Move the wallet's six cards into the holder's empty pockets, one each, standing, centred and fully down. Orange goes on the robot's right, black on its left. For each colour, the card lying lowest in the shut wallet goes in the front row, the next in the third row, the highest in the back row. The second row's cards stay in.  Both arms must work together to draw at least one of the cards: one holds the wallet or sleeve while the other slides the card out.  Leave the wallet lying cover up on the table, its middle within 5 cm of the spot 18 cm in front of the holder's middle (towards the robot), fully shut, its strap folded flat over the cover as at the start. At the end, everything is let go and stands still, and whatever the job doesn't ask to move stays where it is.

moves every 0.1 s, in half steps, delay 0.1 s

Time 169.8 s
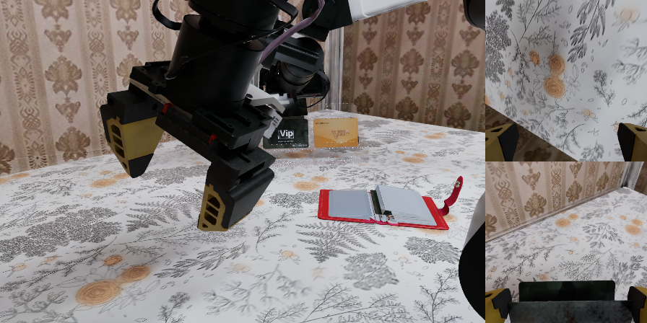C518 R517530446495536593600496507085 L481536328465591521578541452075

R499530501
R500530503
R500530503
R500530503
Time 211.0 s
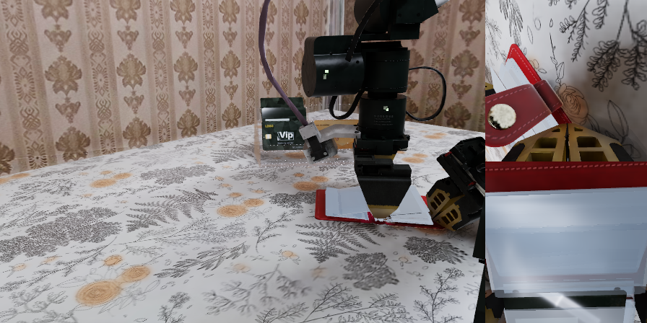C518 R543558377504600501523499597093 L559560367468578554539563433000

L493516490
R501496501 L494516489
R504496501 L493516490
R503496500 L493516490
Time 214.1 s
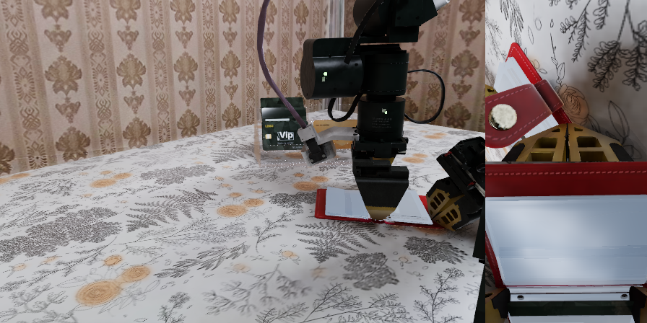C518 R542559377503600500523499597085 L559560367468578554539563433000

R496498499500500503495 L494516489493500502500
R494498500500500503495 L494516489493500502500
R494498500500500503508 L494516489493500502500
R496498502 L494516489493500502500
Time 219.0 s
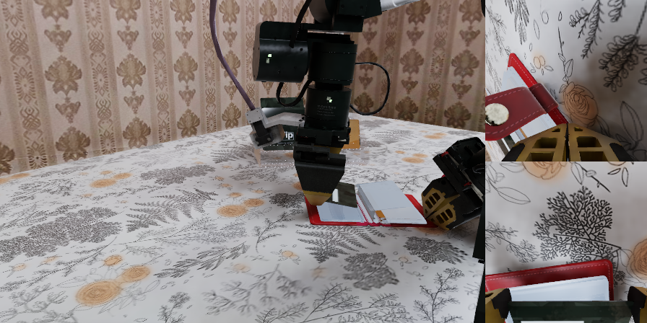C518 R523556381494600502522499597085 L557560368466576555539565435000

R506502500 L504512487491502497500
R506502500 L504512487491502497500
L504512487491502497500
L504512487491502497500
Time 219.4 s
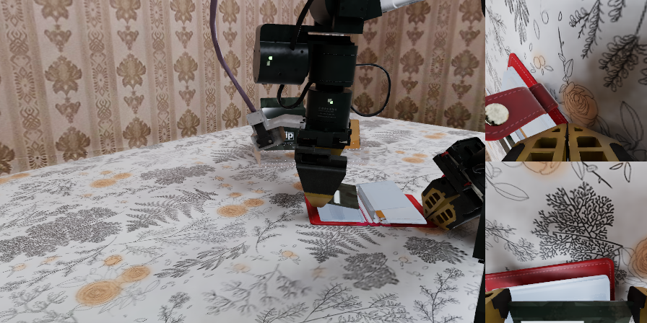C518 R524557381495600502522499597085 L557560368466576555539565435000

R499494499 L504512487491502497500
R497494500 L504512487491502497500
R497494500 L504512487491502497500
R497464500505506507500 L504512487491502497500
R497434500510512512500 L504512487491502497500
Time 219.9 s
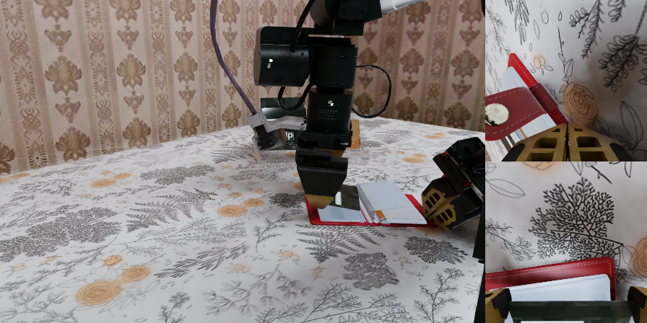C518 R524557381496600502523499597085 L557560368466576555539565435000

R497432500510510512500 L504512487491502497500
R495404506516514518500 L500480473491502497500
R491376513522520526500 L497446459491502497500
R487370526525524532500 L475430447490498496514
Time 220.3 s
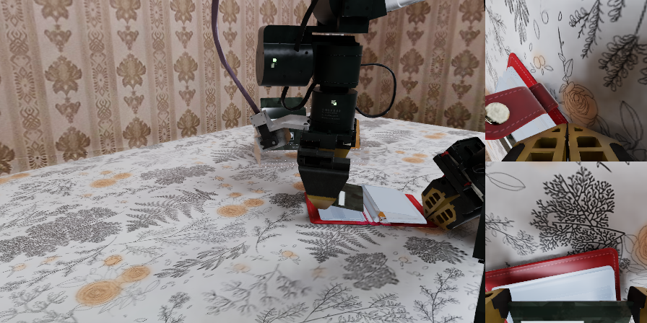C518 R525556380497600505527496596085 L557560368466576555539565435000

R483372533528526537500 L454418447496492496508
R483394533524522533500 L456432462501492499500
R487424537524520527500 L439450465500488500505
R490448537524520525500 L425464466500484500509
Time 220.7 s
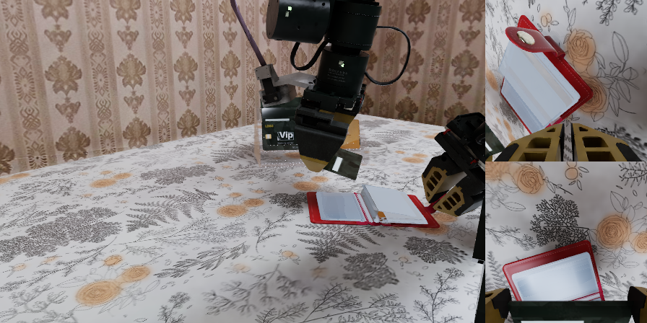C518 R524544382487598516537490592085 L554551360469581550542559431006

R489456539524520525500 L414464466500484500505
R482448537524520530500 L412458468501486499511
R473438538525520537500 L418458470501488499511
R472434539526522540500 L420460469501490499506
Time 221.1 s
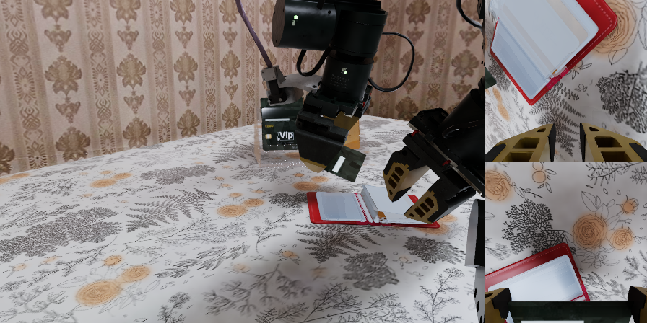C518 R526544387487595527546482587085 L540549353465584543551555434022

R472434542527522541500 L421464468500492500510
R470436544527522541500 L419466466499492499510
R472438545528522540500 L419466466499492499506
R470436544527524541500 L421466468499494499511
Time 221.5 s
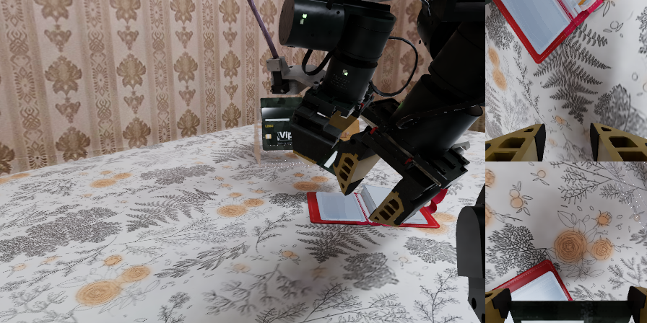C518 R525543391481590538556478580085 L526546347464586537560552439034

R473436543527524541500 L424468467500496500510
R473434543527524541500 L425468469499498501505
R476432543528524540500 L424466470499498501511
R475430545528524540500 L424464473499500501511
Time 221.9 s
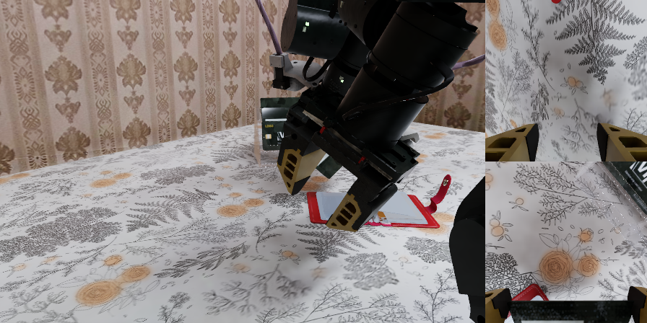C518 R524543396477584550565475572085 L512544341463588530568547443047

R478432545528524540500 L423458477501500501506
R480432545528524540500 L420448486504500501510
R482434546530524539500 L416444490506500503510
R482432546531524540500 L416446490504500504506
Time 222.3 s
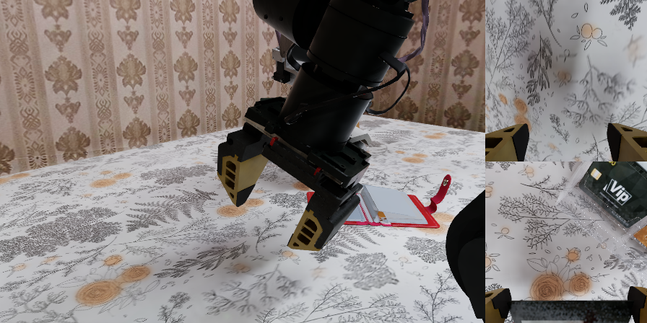C518 R523542401475577559573475564085 L502544334465591523574542447060

R482434546531524540500 L416448488503500506511
R483438547530524539500 L415448486503500506510
R485440549531526537500 L410446485502498507505
R485442554534528540500 L436450495503502508500
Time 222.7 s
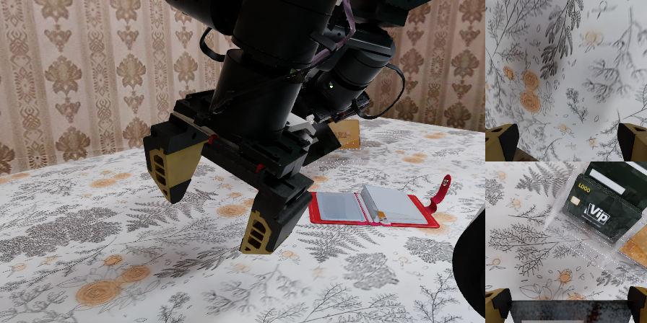C518 R521539405473567569581477554085 L490542329468593519579537452075

R487448559537532540500 L462456506503506511500
R487456561540534540500 L482460511506508511500
R488466566540536537500 L485462510506506511500
R487474567538536535500 L485462510506504511500
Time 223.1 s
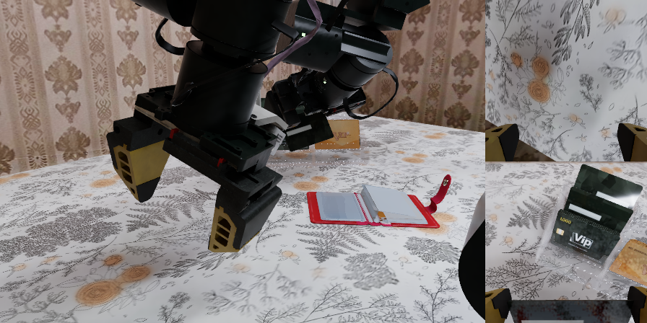C518 R520535411473552581590484541085 L483541327469593518580536452075

R486470568537536537500 L485462510505504513500
R490470564535534533500 L486466509503502511500
R492472558529532527500 L490474505503500508500
R499478551526528519500 L494484500502500507500
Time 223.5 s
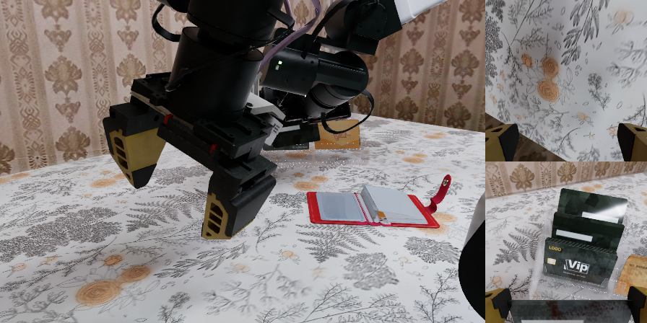C518 R517536418479539590597494525085 L482538328467592520578539452075

R506480538523520510500 L497492497
R511484532520516505500
R510486528518512501500
R505486530516512501500
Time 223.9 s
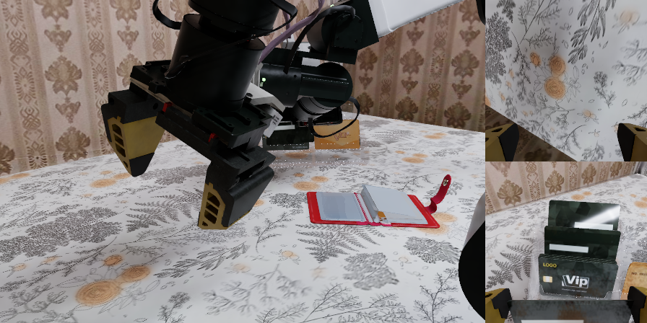C518 R517536422485535593599499516085 L481536329465591522577541452075

R505490532517512499500
R504492534515512498500
R505492530515510498500
R508488524514508497500
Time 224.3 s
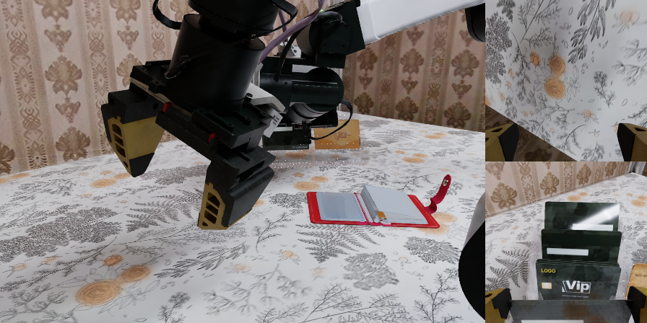C518 R516538424489534594599500512085 L481536328465591521577541452075

R509482519514506497500
R506480517515504498500
R505480515515502498500
R503482517514502497500
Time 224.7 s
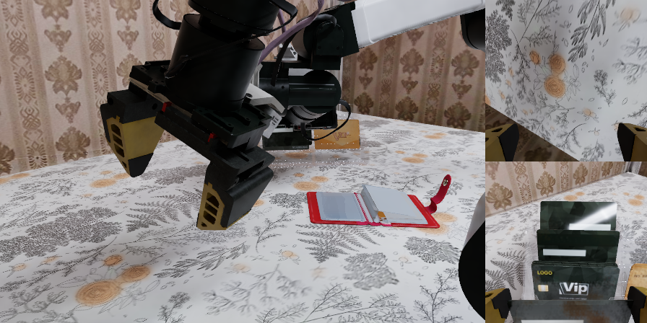C518 R516538425491534594600500510085 L481536328465591521577541452075

R503486514513502498500
R503490511508502497500
R502494507506502497500
hold
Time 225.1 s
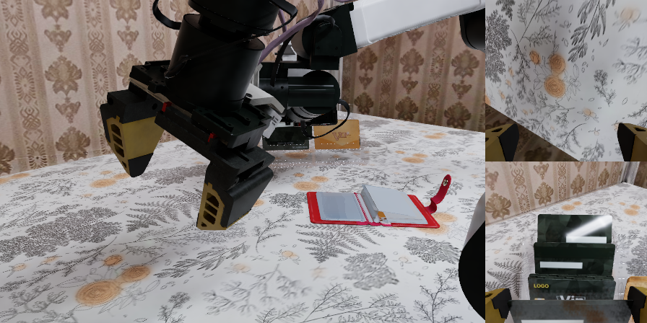C518 R517536427492528596600498509085 L481536328465591521577541452075

hold
hold
hold
hold
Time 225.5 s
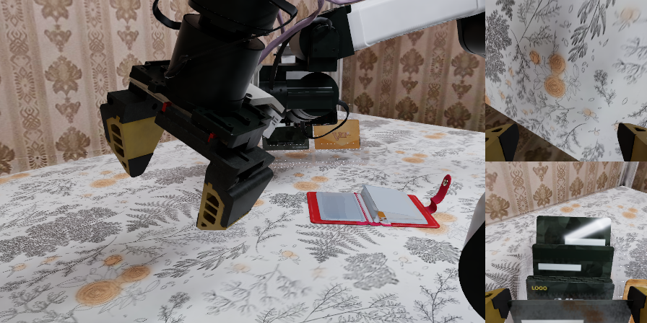C518 R517536427493527596600497509085 L481536328465591521577541452075

hold
hold
hold
hold
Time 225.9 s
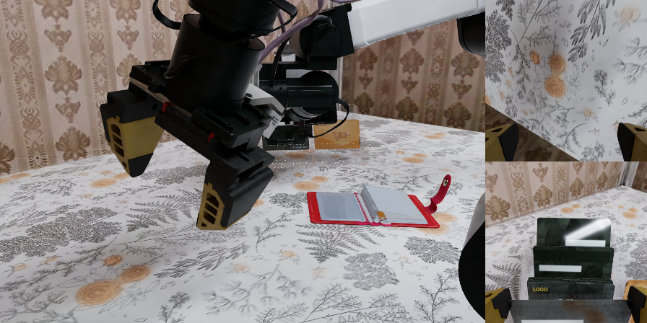C518 R517535427493527596600498508085 L481536328465591521577541452075

hold
R500518497
R500532497
R500532497
R500544497
R500548497
R500548497
R499544499
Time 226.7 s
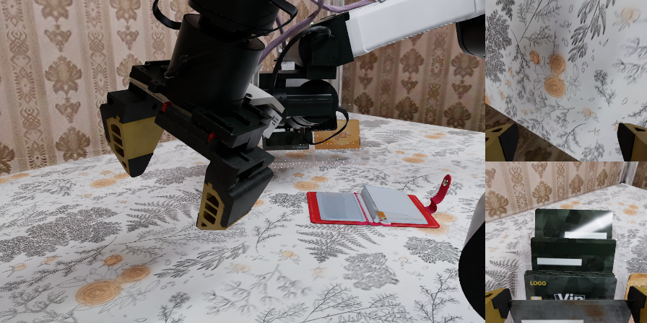C518 R517539427493527596600497508085 L481536328465591521577541452075

R499538499
R499536499
R499532499
R499534499
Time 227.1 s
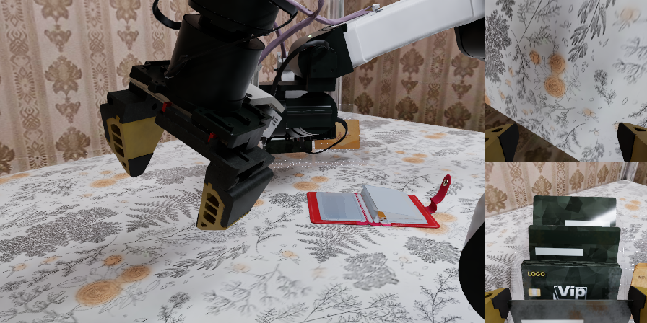C518 R517542427493527596600498508085 L481536328465591521577541452075

R500536500
R501532499
R501528499
R501522499
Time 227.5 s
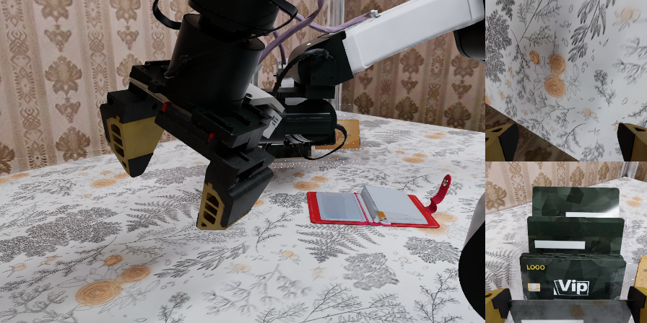C518 R517544427493527596600498508085 L481536328465591521577541452075

R501520499
R501518499
R503518500
R501514499
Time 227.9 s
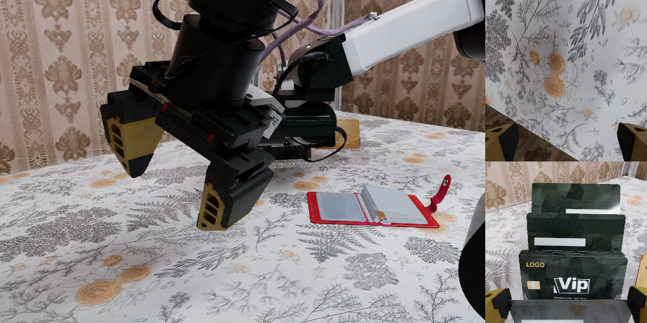C518 R517545427493527596600498508085 L481536328465591521577541452075

R500508500
hold
hold
hold
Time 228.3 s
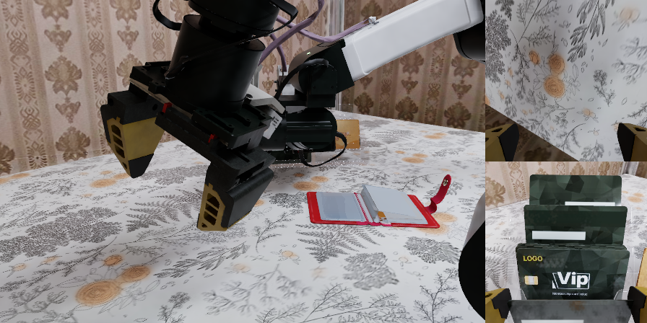C518 R517547427493527596600499508085 L481536328465591521577541452075

hold
hold
R501500499499498499514
R500498500499498499507
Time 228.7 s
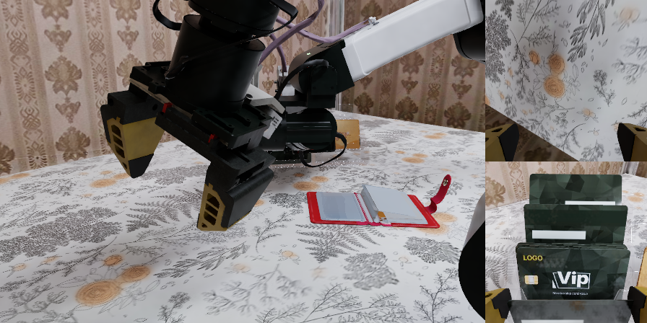C518 R517547427492527596600499508086 L481536328465591521577541452075

R499494499
R493480499
R493478499500500506500
R494480500500500506500
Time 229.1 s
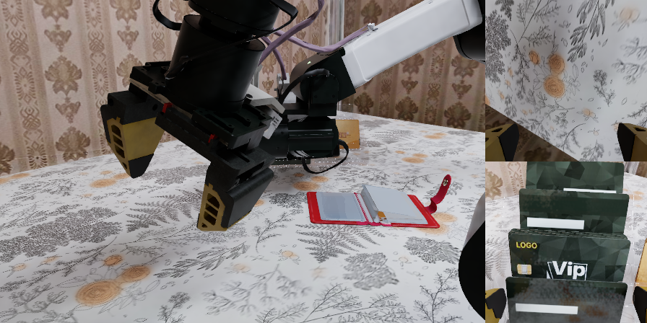C518 R518550427493528596599495509092 L481536328465591521577541452075

R494480500500500506500
R496480499500500506500
R496480499500500506500
R496482499500500506500
R496482499
R497484500
R499490501
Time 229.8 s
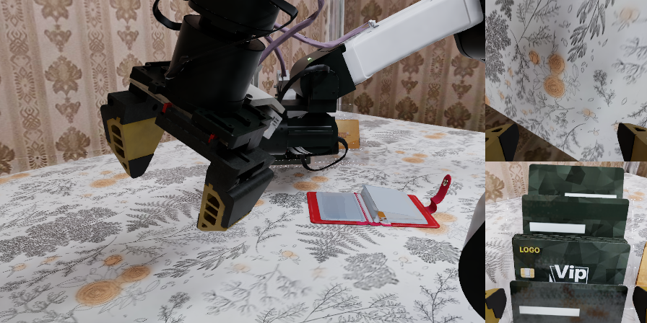C518 R517548427492528596600497509092 L481536328465591521577541452075

hold
R503504500
R503508500
R503508500
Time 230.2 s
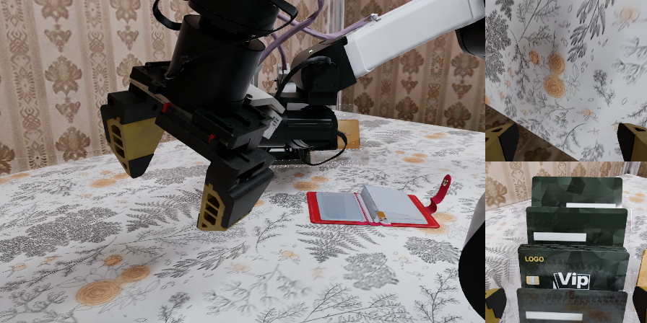C518 R517546427492528596600499509092 L481536328465591521577541452075

R503508500
R503508500
R503508500
R503508500
R503508500
R501506501
R501508501
R503506500
R503506500
R503506500
R501506501
R501506501
R501506501
R503506500
R503496494499500499500
R502488489
R504476481493500499500
R502466480489502500500
R503458473476500499500
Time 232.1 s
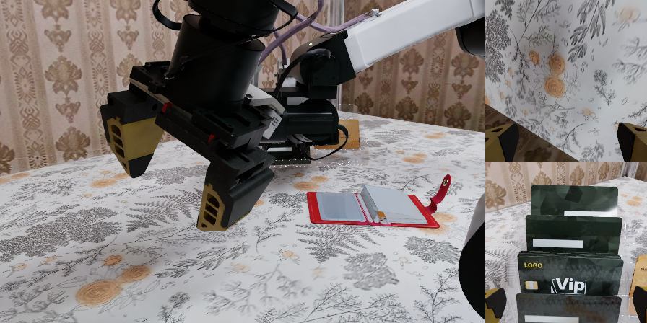C518 R517543427492528596600498508092 L481536328465591521577541452075

R509456467465498497500
R520476472464496491500
R525476479467494491500
R532462486470490494500
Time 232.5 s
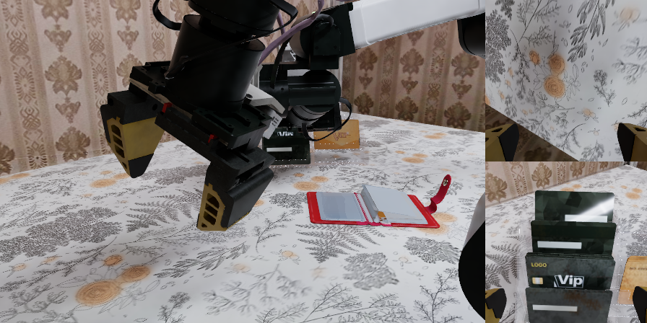C518 R518540424493539592600497509092 L481536328465591521577541452075

R532454489470486497500
R531454493472482501500
R527460495472480504500
R527470498473478502500 L526502516498494496500
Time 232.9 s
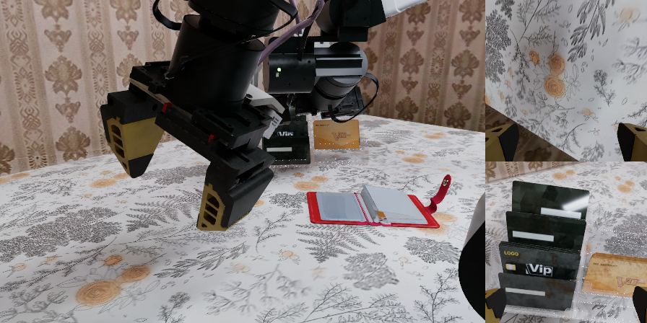C518 R526536423493548587599490514092 L481536328465591521577541452075

R523476502473478502500 L553504531498490490500
R521478503475478504500 L572506540497484486500
R523476502473476502500 L582508532494476480500
R527474500473474500500 L583508525492470479500
